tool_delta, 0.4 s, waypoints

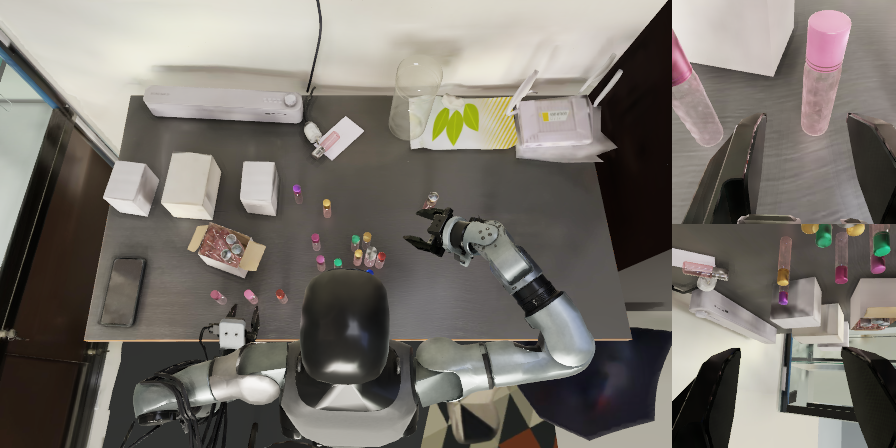R 145 825 300, -60 69 41, -50 7 -86, 49. L -206 1013 172, 9 37 92, 99 2 -11, 41. Camera 1053, -1 94 35, 100 1 0

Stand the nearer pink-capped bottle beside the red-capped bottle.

R500500500500500500501 L539476471503502497509
